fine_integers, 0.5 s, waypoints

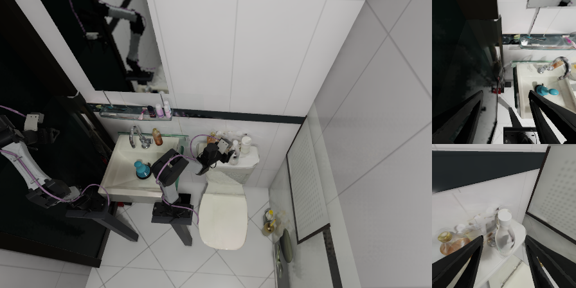R 338 -507 255, 71 -61 -35, -65 -76 1, 64. L 217 324 494, 74 0 -67, 0 -100 0, 72. Camera -338 -482 1302, 56 4 -83, 7 -100 0
33785,-50736,25531,21543,-7829,14973,6434,21700,32433,49400,28681,54,12752,7214

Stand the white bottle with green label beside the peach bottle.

38048,-54658,23490,21680,-7713,15000,6510,21702,32421,49396,28663,48,12751,7124
